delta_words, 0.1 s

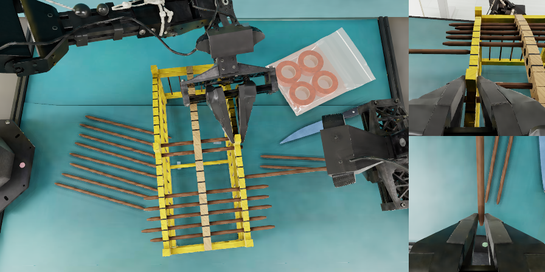R 252 518 112, -6 100 3, -11 -4 99, 5. L 49 504 156, 15 31 -94, -99 2 -15, 9. Camera 694, -1 96 29, 100 1 0

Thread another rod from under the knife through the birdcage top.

R left 6 up 1 tipaway 0 close 5 L down 12 away 1 tipaway 1 tipleft 1 close 9
